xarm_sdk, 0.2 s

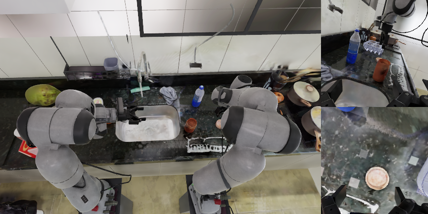R 427 -485 128, 0 0 -100, 31 -95 0, 86. L 410 30 194, 13 -97 -20, -95 -17 25, 88. Camera -146 -29 1158, 53 -4 -85, -5 -100 1
right.set_servo_cartesian([426.8, -485.0, 128.5, -180.0, 0.2, 18.1])
right.set_gripper_position(825)
left.set_servo_cartesian([410.4, 30.3, 193.7, 128.9, -71.6, -29.9])
left.set_gripper_position(850)

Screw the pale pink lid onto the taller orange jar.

right.set_servo_cartesian([415.0, -497.2, 103.8, -179.9, 0.2, 24.6])
right.set_gripper_position(827)
left.set_servo_cartesian([407.1, 53.6, 208.7, 119.5, -69.2, -22.6])
